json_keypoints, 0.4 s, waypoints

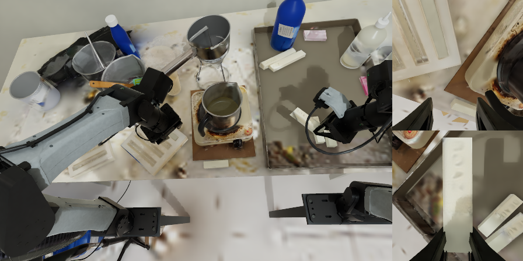R 212 -278 128, 19 40 -90, 66 -73 -18, 23. L 252 151 134, 12 -15 -98, 55 -81 20, 45. Camera -8 8 727, 39 10 -92, -5 -99 -14
{"right": {"points": [189.0, -325.6, 236.1, 197.6, -262.5, 132.2, 226.1, -293.8, 124.4]}, "left": {"points": [237.2, 169.3, 251.6, 269.5, 124.4, 140.2, 233.8, 177.0, 127.6]}}

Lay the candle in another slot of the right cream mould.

{"right": {"points": [170.1, -267.4, 260.9, 191.2, -197.3, 164.7, 204.5, -221.8, 154.3]}, "left": {"points": [227.1, 169.0, 290.6, 264.5, 104.5, 191.0, 239.8, 160.3, 167.1]}}
